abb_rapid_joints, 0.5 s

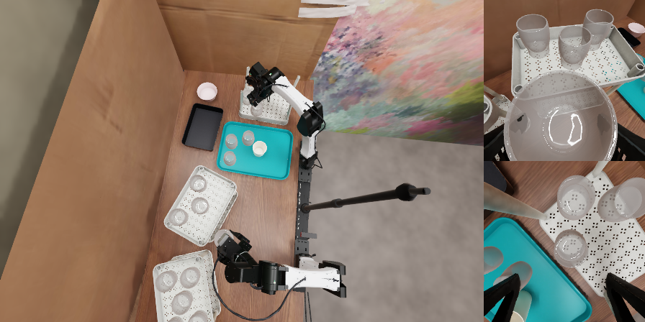R joints -43 109 106 -77 -2 1, 302 -525 207, 19 -14 -97, -68 -73 -3, 82. L joints 1 81 95 -58 29 22, 367 177 365, 63 -47 -62, -57 -82 5, 70. Camera 314 125 1310, 3 -27 -96, -99 -11 0
T_ROB_R: MoveAbsJ [-43.1,108.6,106.4,-76.8,-2.5,0.8], vmax, fine, tool0;
T_ROB_R: g_MoveTo 82.1;
T_ROB_L: MoveAbsJ [1.1,81.3,94.8,-58.2,28.7,22.2], vmax, fine, tool0;
T_ROB_L: g_MoveTo 70.2;

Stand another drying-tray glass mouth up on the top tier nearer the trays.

T_ROB_R: MoveAbsJ [-43.6,111.1,102.8,-74.9,-1.1,0.8], vmax, fine, tool0;
T_ROB_R: g_MoveTo 81.8;
T_ROB_L: MoveAbsJ [1.2,82.9,96.2,-56.1,28.0,22.3], vmax, fine, tool0;
T_ROB_L: g_MoveTo 51.8;
